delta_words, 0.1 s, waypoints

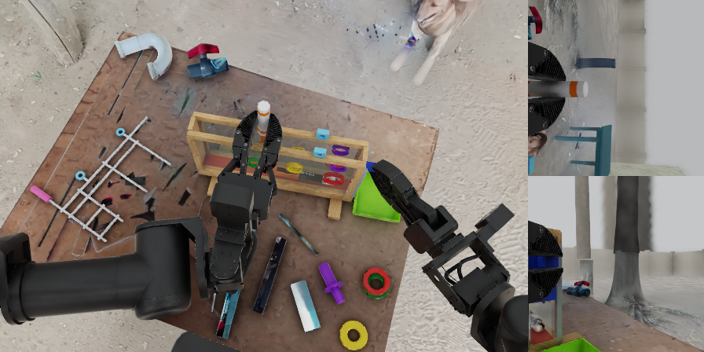R 206 714 317, -55 0 84, 0 100 0, 12. L -2 614 356, 21 1 98, 98 0 -21, 18. Camera 845, 0 92 39, 100 0 0

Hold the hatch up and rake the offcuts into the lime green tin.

R right 0 tipaway 0 close 4 L right 46 near 7 tipaway 0 close 18
